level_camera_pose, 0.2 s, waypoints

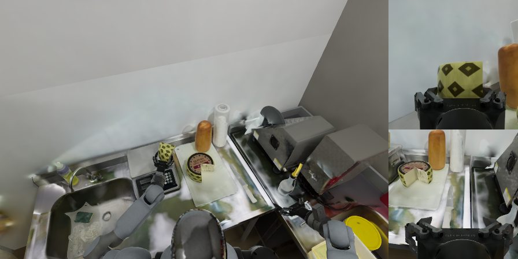R 442 1010 443, -34 57 74, 90 -2 43, 102. L -207 1000 755, 8 6 99, 96 25 -10, 85. Camera 1243, -1 72 69, 100 2 0
R610753361466557574590498543102 L448750439508506599596525490085

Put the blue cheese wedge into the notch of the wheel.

L449746439512505599596527487044
